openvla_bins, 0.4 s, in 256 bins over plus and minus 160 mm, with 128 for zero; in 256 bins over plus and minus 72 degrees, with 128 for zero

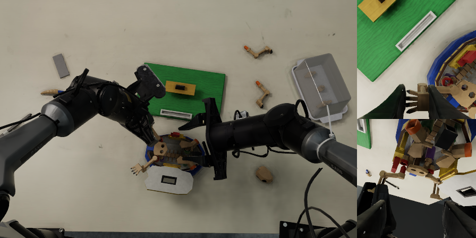R 20 51 761, -77 17 62, 13 98 -12, 59. L -74 -1 807, 30 18 94, 57 75 -33, 23. Camera 865, -1 -33 -94

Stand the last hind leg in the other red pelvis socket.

128 128 128 128 128 128 153 128 129 132 128 128 128 33
